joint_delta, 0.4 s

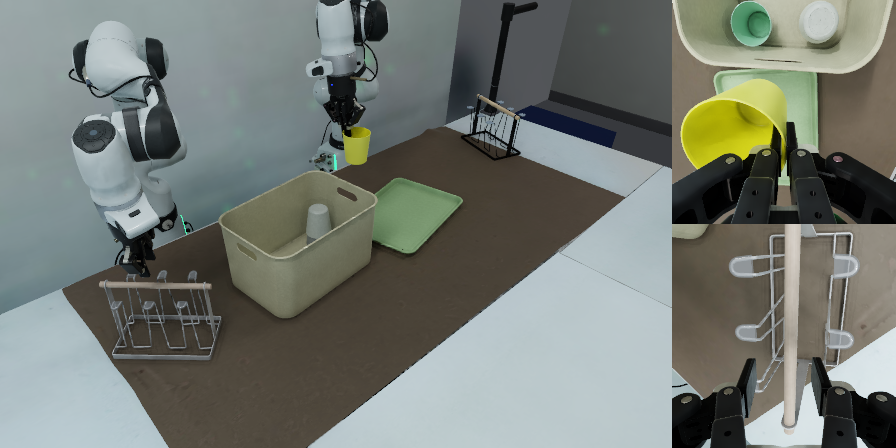R joints -6 5 -22 -101 5 95 -75, 490 -629 234, -15 14 -98, 72 -67 -21, 44. L joints -30 6 -21 -87 9 97 34, 452 -10 337, 13 2 -99, -98 -13 -13, 6. Camera 1403 -896 935, -61 55 -57, 67 75 0

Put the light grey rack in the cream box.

R500500500500500500500501 L428680486703552456463494
